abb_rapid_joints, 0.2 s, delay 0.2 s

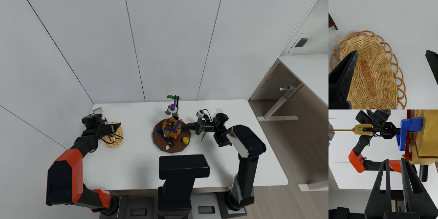R joints 13 115 -40 -77 72 90, 335 -95 148, 9 100 0, 0 0 -100, 14. L joints 4 89 -54 3 -12 -4, 379 327 127, 76 -16 -63, -5 -98 20, 81. Camera -75 21 831, 62 0 -79, -3 -100 -2
T_ROB_R: MoveAbsJ [12.8,114.7,-39.7,-77.5,72.3,90.5], vmax, fine, tool0;
T_ROB_R: g_MoveTo 13.7;
T_ROB_L: MoveAbsJ [4.4,88.5,-53.5,3.1,-12.3,-4.0], vmax, fine, tool0;
T_ROB_L: g_MoveTo 81.5;

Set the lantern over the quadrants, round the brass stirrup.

T_ROB_R: g_MoveTo 14.3;
T_ROB_L: MoveAbsJ [6.1,96.1,-62.5,9.4,-3.2,-8.7], vmax, fine, tool0;
T_ROB_L: g_MoveTo 80.6;
